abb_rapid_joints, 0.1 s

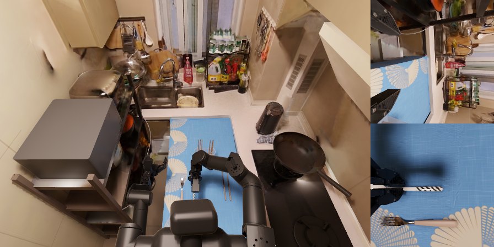R joints -91 -10 126 -66 9 -29 50, 453 -18 24, 0 0 -100, 2 100 0, 8. L joints -1 9 0 -119 8 43 -6, 584 220 190, 95 -15 -28, -15 -99 1, 108. Camera -106 -5 1306, 66 3 -75, 2 -100 -3
T_ROB_R: MoveAbsJ [-90.6,-10.5,125.9,-65.5,8.8,-29.3,49.5], vmax, fine, tool0;
T_ROB_R: g_MoveTo 8.3;
T_ROB_L: MoveAbsJ [-1.3,8.7,0.0,-119.3,8.5,42.8,-5.5], vmax, fine, tool0;
T_ROB_L: g_MoveTo 108.0;

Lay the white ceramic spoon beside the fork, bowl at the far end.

T_ROB_R: MoveAbsJ [-88.6,-10.5,124.1,-64.4,10.9,-29.8,50.0], vmax, fine, tool0;
T_ROB_R: g_MoveTo 0.0;
